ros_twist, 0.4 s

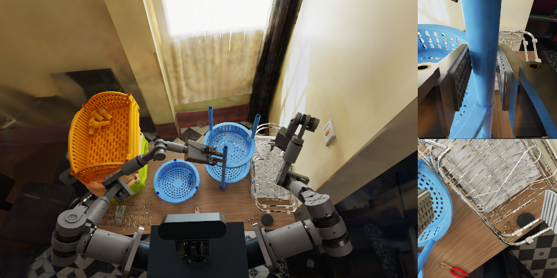R 452 -409 342, -2 2 -100, -69 -72 0, 81. L 406 -105 420, -1 -87 -50, -100 1 0, 20. Camera -111 -48 1464, 52 1 -86, -3 -100 -3

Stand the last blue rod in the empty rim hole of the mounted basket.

right_twist: {linear: {x: 0.000, y: 0.000, z: 0.000}, angular: {x: 0.00, y: 0.00, z: 0.00}}
right_gripper: {position: 0.081}
left_twist: {linear: {x: 0.001, y: 0.004, z: -0.006}, angular: {x: 0.00, y: 0.01, z: 0.01}}
left_gripper: {position: 0.050}
